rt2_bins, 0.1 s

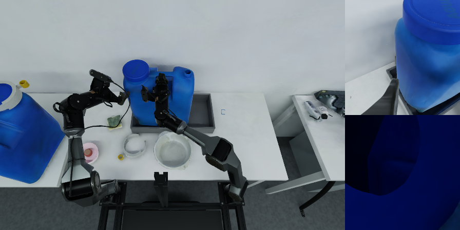R 452 58 365, 100 3 -2, 2 0 100, 16. L 361 245 379, 74 -41 -53, -48 -88 1, 99. Camera -129 21 996, 51 -2 -86, 0 -100 2

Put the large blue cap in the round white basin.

0 128 128 128 128 128 128 253 130 127 129 127 126 125 0
